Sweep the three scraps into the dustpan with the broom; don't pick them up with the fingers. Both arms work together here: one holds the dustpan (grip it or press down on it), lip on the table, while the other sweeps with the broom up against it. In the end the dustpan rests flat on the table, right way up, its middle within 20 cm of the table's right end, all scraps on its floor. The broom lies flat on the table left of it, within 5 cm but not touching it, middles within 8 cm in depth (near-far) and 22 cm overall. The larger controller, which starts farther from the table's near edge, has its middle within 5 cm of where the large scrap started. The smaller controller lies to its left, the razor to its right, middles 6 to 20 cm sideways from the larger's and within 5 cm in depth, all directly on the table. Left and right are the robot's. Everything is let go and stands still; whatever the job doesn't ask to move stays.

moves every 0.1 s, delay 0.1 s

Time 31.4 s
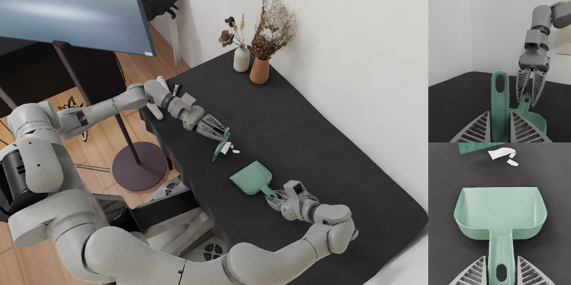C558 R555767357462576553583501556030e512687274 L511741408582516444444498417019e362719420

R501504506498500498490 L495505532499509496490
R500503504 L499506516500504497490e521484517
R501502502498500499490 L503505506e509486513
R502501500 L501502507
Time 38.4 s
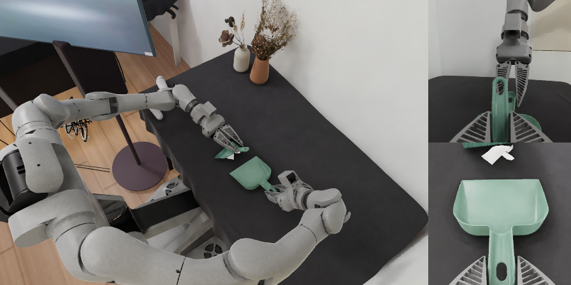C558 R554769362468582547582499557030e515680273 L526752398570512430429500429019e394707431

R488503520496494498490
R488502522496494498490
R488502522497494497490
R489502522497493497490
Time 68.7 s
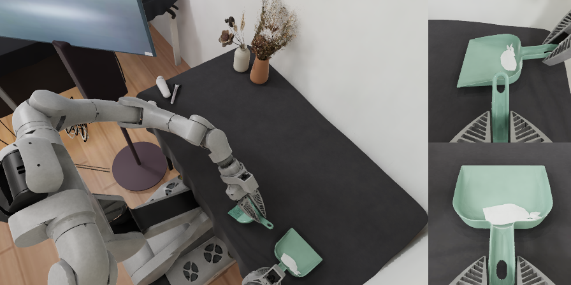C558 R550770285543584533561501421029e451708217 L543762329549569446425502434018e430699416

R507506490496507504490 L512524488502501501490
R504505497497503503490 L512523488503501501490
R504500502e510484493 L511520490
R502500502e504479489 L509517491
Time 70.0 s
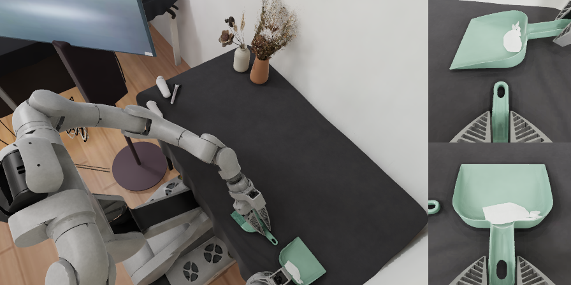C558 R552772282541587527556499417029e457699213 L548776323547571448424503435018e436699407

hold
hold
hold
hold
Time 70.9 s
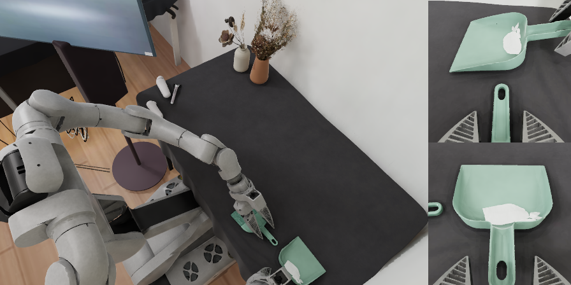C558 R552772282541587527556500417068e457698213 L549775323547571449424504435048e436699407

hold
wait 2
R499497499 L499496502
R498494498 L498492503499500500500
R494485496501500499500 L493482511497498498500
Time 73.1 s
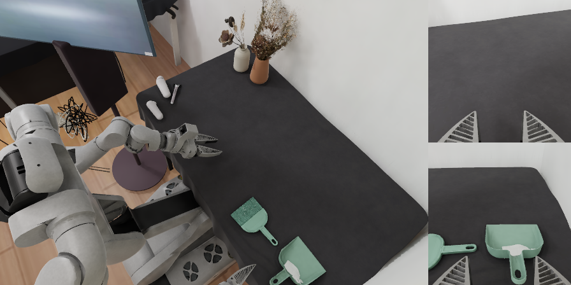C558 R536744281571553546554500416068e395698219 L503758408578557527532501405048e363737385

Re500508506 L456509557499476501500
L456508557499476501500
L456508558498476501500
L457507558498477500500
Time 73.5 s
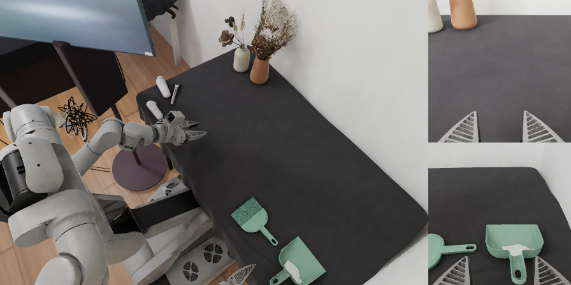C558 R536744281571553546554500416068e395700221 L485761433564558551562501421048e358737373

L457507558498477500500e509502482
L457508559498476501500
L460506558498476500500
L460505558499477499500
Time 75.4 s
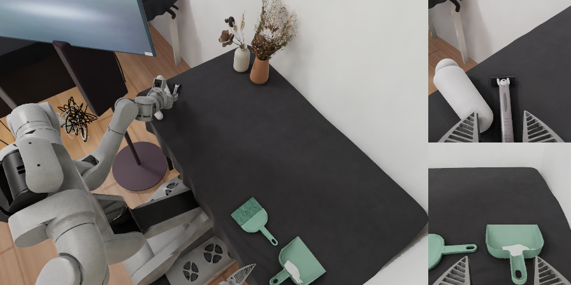C558 R536744281571553546554500416068e395701222 L450771488515565575598501480048e381739372

L500500500500500500500
L500500500500500500500
L493505500
L498504502
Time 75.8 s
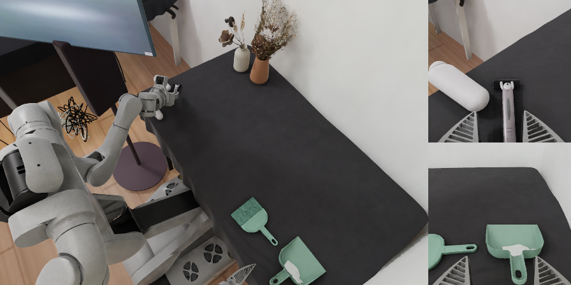C558 R536744281571553546554500416068e395701222 L450773491512567573598501483048e385739374

hold
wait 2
L503501500499500500494
L505502500499500500494
L508504500
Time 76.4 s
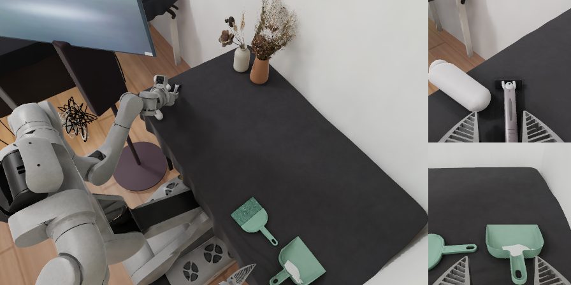C558 R536744281571553546554500416068e395701222 L450774491512568573599501483042e386739375

L509504501498500500500
L508502501
L506502501
L504502500
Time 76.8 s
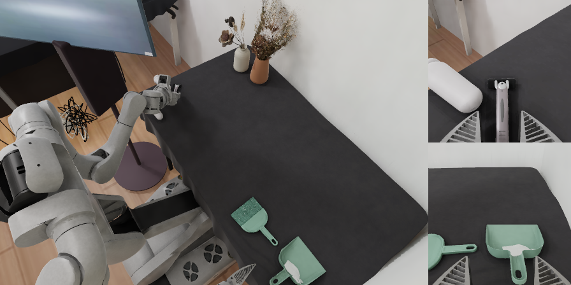C558 R536744281571553546554500416068e395701222 L452775492512569572599501483042e389738376

L502500500
hold
hold
hold
L501500500500500499460
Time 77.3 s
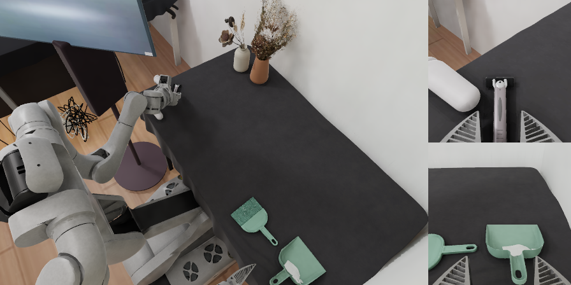C558 R536744281571553546554500416068e395701222 L453776492512569571599501483042e389738377

L500500500500500499460
L500500500500500500476
L501500500500500500486
L501500500500500500486
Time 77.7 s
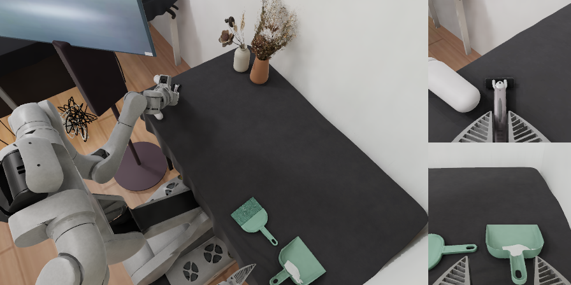C558 R536744281571553546554500416068e395701222 L453775492512569572599501483014e388738376

L500500500500500500486
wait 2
L503494497502501499490
L505488495505502499490
L510482485508506498490
L514479478510508498490
L522487464507512499490
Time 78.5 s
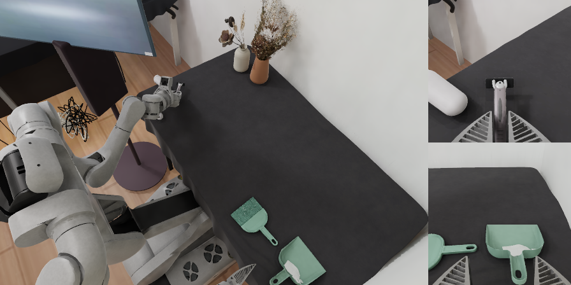C558 R536744281571553546554500416068e395701222 L459768486520561577597499476014e382739373

L530495454504516500490
L535500447502518501490
L537502444501519501490
L538503443500519501490
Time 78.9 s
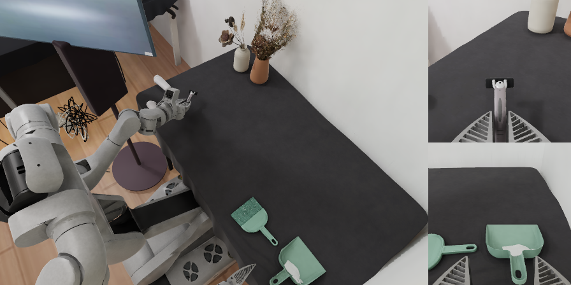C558 R536744281571553546554500416068e395701222 L473766468536558573590500456014e374739370

L539503442500519501490
L541503441500520501490
L541503441500520501490
L541503442500520501490
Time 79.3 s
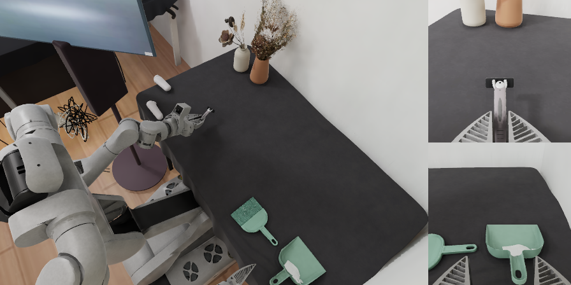C558 R536744281571553546554500416068e395701222 L490767445554558561575500433014e369739372

L542502443500520500490
L542502443500519500490
L542502443501519501490
L542501444501519501490
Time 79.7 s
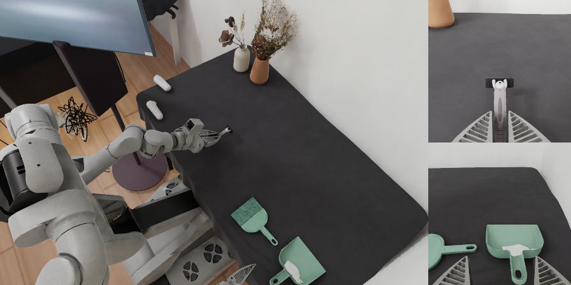C558 R536744281571553546554500416068e395701222 L510767417570558541551500414014e373739379

L542501446500519501490
L535505456499515503490
L528508465499512504490
L518513477498507506490
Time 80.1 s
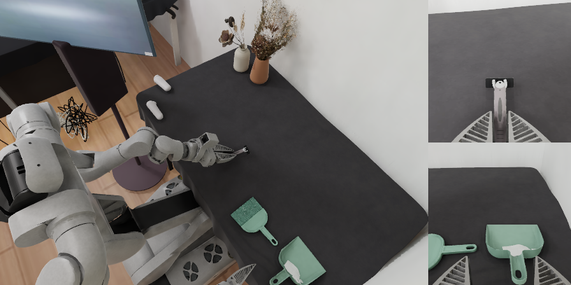C558 R536744281571553546554500416068e395701222 L522769400575560526533500406014e381738384

L511517486498503509490
L506514492498501508490
L505508494498500505490
L502504498
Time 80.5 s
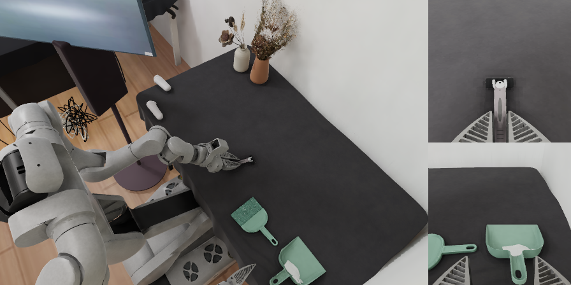C558 R536744281571553546554500416068e395701222 L527774395570568522529501404014e391737384

L501502498
L499501500
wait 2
L499501500500500500540
L499500500500500500540
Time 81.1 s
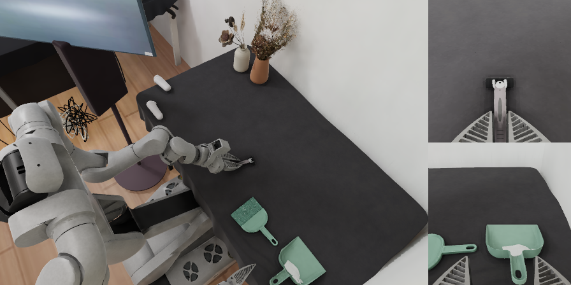C558 R536744281571553546554500416068e395701222 L527775394569569521529500404017e393737383

L499500500500500500540
L500501500500500500540
L499501500500500500540
L500501500500500500528
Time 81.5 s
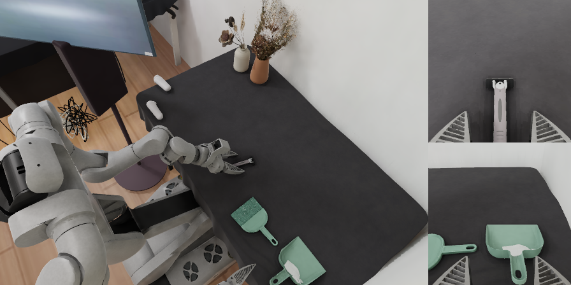C558 R536744281571553546554500416068e395701222 L527775394569569521529500404077e393737383

L500500500500500500512
hold
hold
hold
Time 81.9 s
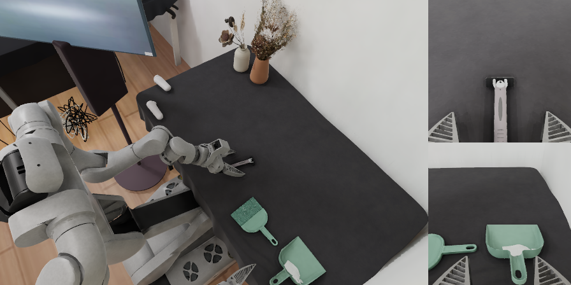C558 R536744281571553546554500416068e395701222 L527775394569569521529500404096e392737383

hold
L499496500
L497492499500500499500
L490483502501499497500
L483478506501497496500
L471482523501492496500
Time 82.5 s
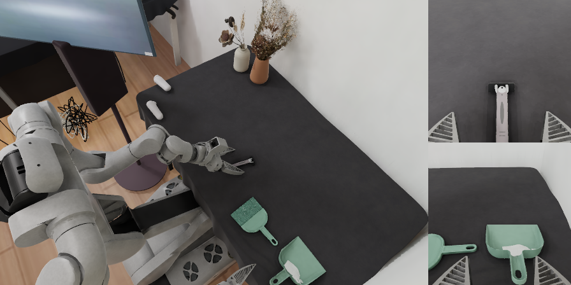C558 R536744281571553546554500416068e395701222 L525770395571567523530500405096e390737382

L463487537501487496500e466505492
L457493550501483496500
L455496555501482497500
L454498557501481497500
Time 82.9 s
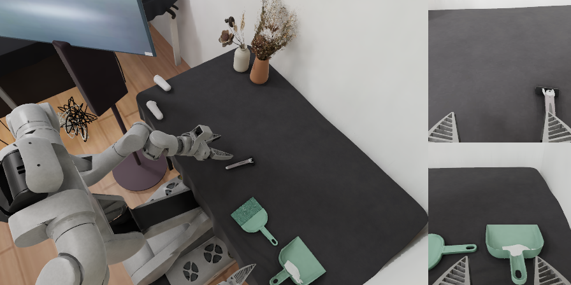C558 R536744281571553546554500416068e395701222 L511764412569562537548499412096e378739378

L454497558501481497500
L454497558501481497500
L454497558501481497500
L455497557502481497500
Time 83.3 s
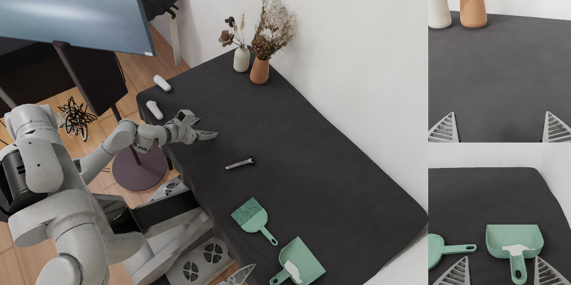C558 R536744281571553546554500416068e395701222 L490762439558558557572497430096e367739372

L455496557502481497500
L455496557502481497500
L455495558502480497500
L456497558502480498500e510501490
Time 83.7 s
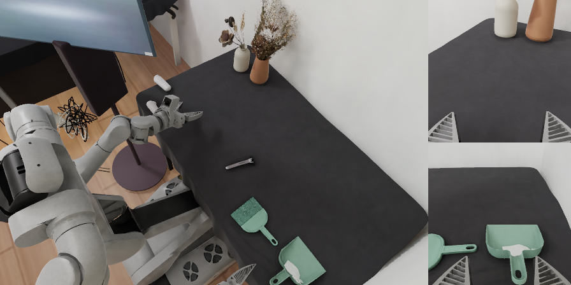C558 R536744281571553546554500416068e395701222 L474761460545554571586496449096e365739369

L457496558502481498500
L459498557501482498500
L459500558500482499500
L460504558499483500500
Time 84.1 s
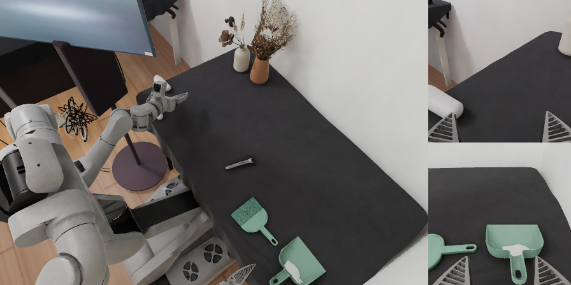C558 R536744281571553546554500416068e395701222 L455760484525552582596495474096e370739369

L462506559498483500500
L473504544498488499500
L485501530498492499500
L494500514499496499500e514499505
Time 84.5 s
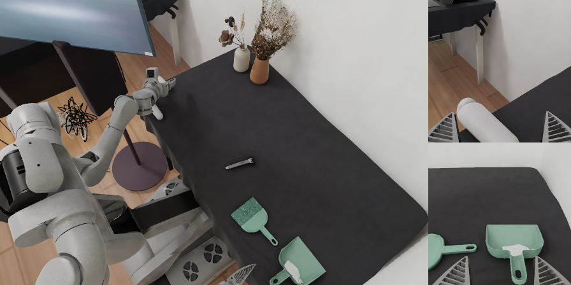C558 R536744281571553546554500416068e395701222 L440763505506554584600495495096e379739375

L501500504
L502501499
hold
hold
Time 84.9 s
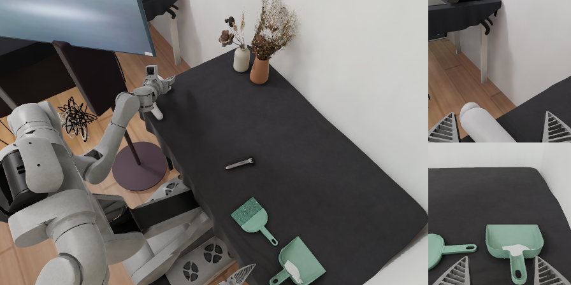C558 R536744281571553546554500416068e395701222 L440763506506554584600494497096e382739376

hold
L499505503498499501509
L497509505497498501509
L496513507495497500506
L496517508493496500500
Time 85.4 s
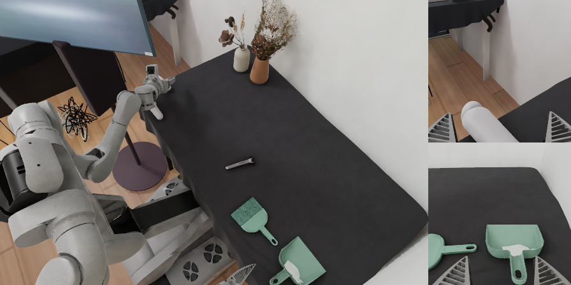C558 R536744281571553546554500416068e395701222 L438766508503557582600495500104e384739378

L499516507494497500500
L502514505495498500500
L500513503497498500500
L501512501498499500500
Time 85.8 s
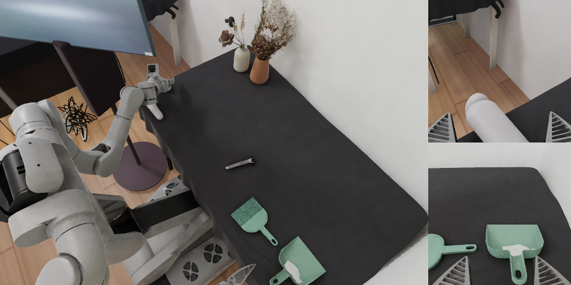C558 R536744281571553546554500416068e395701222 L437771510500563578600496503104e389738381

L500509501498499499500
L500506501
L502503500
L502502499
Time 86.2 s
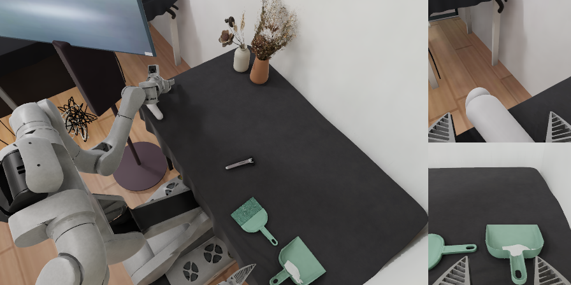C558 R536744281571553546554500416068e395701222 L437774511499564577600495505104e389738382

hold
hold
hold
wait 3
L500500500500500500460
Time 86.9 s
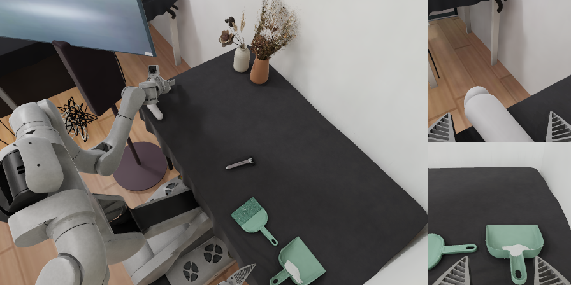C558 R536744281571553546554500416068e395701222 L437775511500564577600495505104e389738381

L500500500500500500460
L500500500500500500460
L500500500500500501460
L500500500500500501460
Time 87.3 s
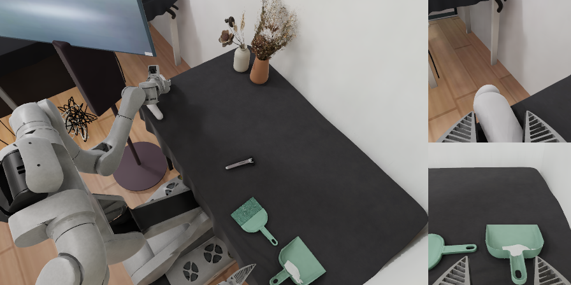C558 R536744281571553546554500416068e395701222 L437775511500564577600495505048e389738381

L500500500500500500460
L500500500500500500460
L500500500500500500460
hold
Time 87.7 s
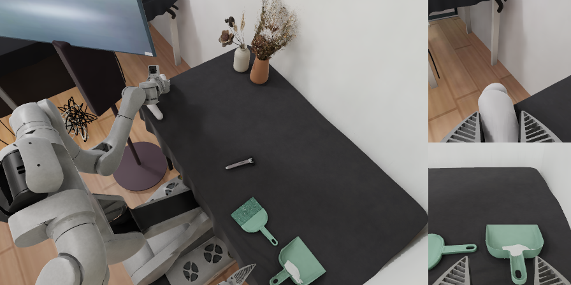C558 R536744281571553546554500416068e395701222 L437775511499564577600495505043e389738381

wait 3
L500493500
L500487500502501500490
L503477496504503500490
L505472493505504500460
L514471481506508500462
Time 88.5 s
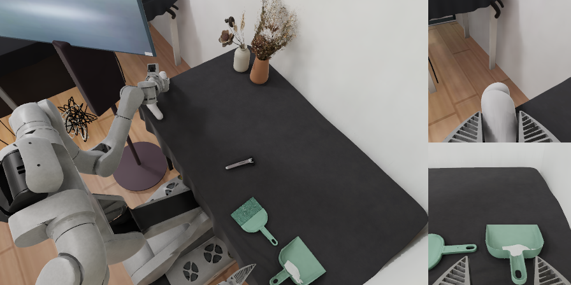C558 R536744281571553546554500416068e395701222 L438769510501562579600495502037e388738380

L522474470507511500464
L530487457505514501464
L535497450504516501464
L538501447503517501490
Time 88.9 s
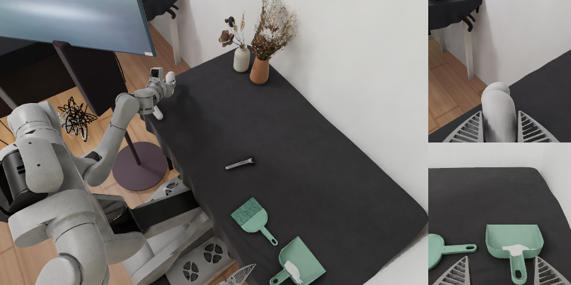C558 R536744281571553546554500416068e395701222 L453761493519555581598495481036e379739373

L538502446503517502490
L540502446503518502490
L541502447503518501490
L541502447503518500490
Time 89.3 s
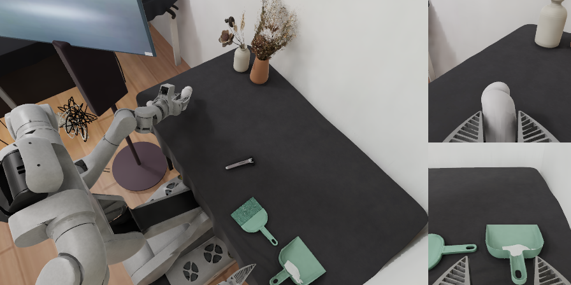C558 R536744281571553546554500416068e395701222 L472762470539553575590497456036e370739370

L542501447503518500490
L543501447503518500490
L544500448503518500490
L544501448504517500490
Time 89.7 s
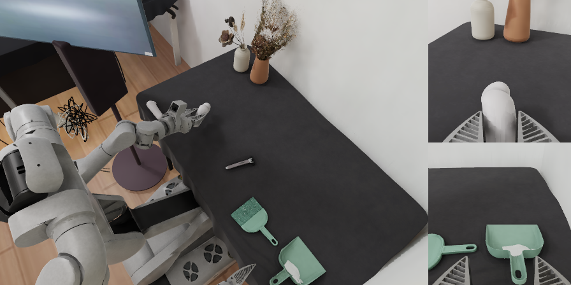C558 R536744281571553546554500416068e395701222 L489763449556551565577497436036e365739371

L545500448504517499490e503500509
L546499448503518499490e508500511
L546499448503518499490
L535498462503514499490
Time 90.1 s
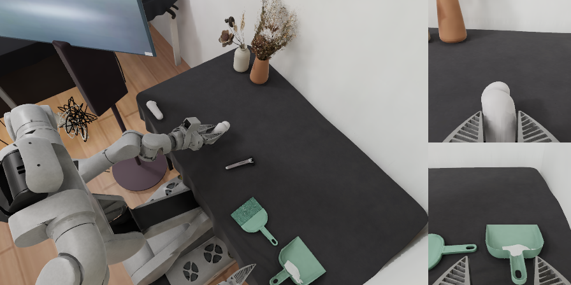C558 R536744281571553546554500416068e395701222 L510764423573549548555499417036e366739376

L524497477502509499490
L512497492501504499490
L505497499
L501497502
